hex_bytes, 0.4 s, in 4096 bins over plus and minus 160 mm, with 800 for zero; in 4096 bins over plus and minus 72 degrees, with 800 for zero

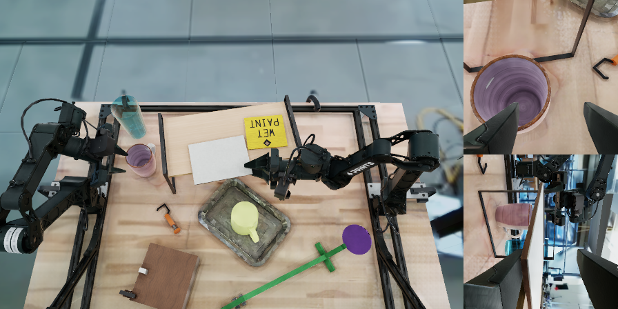R 39 904 381, -99 9 6, -9 -100 0, 41. L -336 932 413, 67 74 4, 3 3 -100, 49. Camera 1072, -1 91 43, 100 1 0

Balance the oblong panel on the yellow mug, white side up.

8007F982F8057FB806FFF80080080080080080061C
